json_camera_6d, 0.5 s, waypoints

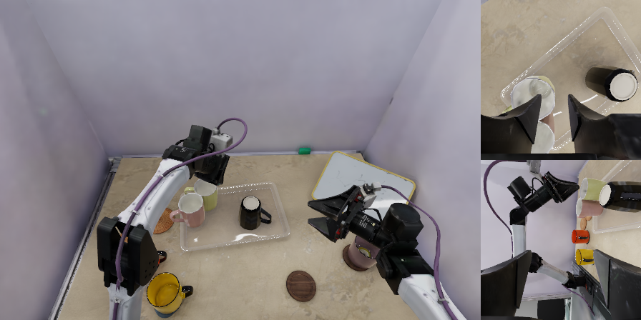R 192 135 662, -73 -41 54, 19 64 74, 89. L -81 59 858, 35 14 93, 86 34 -37, 37. Camera 837, 1 -69 -73
{"right": {"position": [0.192, 0.135, 0.662], "rotation": [0.656, -0.644, 0.393, 0.188, 0.644, 0.742], "gripper": 0.089}, "left": {"position": [-0.081, 0.059, 0.858], "rotation": [0.371, -0.929, -0.003, 0.861, 0.345, -0.374], "gripper": 0.037}}

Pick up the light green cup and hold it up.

{"right": {"position": [0.192, 0.135, 0.662], "rotation": [0.658, -0.644, 0.390, 0.188, 0.642, 0.743], "gripper": 0.089}, "left": {"position": [-0.088, 0.075, 0.860], "rotation": [0.428, -0.902, 0.056, 0.850, 0.381, -0.363], "gripper": 0.037}}
